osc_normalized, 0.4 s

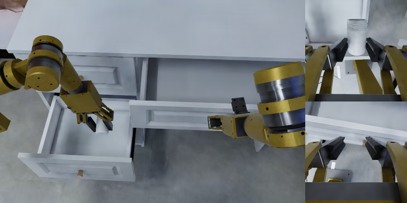R 384 -194 -10, 54 0 -84, 13 -99 8, 47. L 426 168 -173, 1 -17 -99, 5 -98 17, 40. Camera 9 -16 649, 54 3 -84, 5 -100 0

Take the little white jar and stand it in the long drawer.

[0.030, 0.359, 0.318, 0.598, 0.437, 0.260, -0.09, -0.114, -0.051, 0.400, -0.014, -0.215, -0.733, 1.00]
